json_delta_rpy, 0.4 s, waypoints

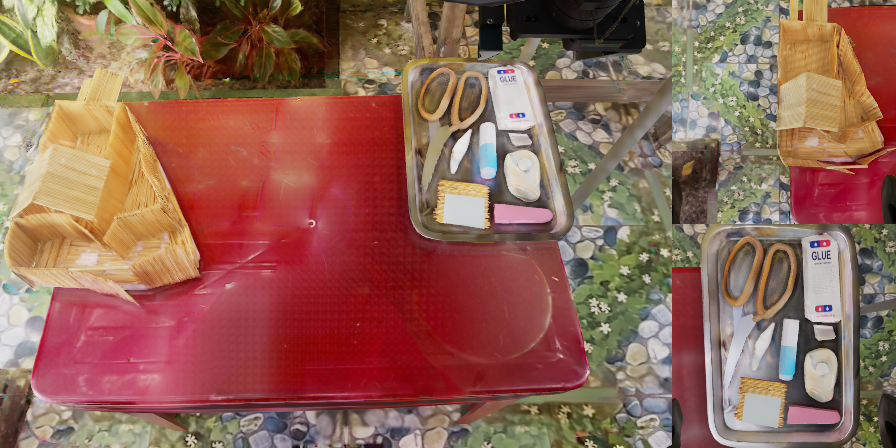R 420 -208 215, 36 -1 -93, -3 -100 -1, 98. L 277 360 318, 47 1 -88, 1 -100 -1, 98. Camera 45 1 568, 45 -1 -89, -2 -100 0

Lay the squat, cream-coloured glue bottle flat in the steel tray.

{"right": {"position": {"x": 2.8, "y": -3.8, "z": 14.9}, "rotation": {"roll": -0.5, "pitch": -3.8, "yaw": -0.6}, "grip": 1.00}, "left": {"position": {"x": 0.0, "y": 0.1, "z": 0.1}}}
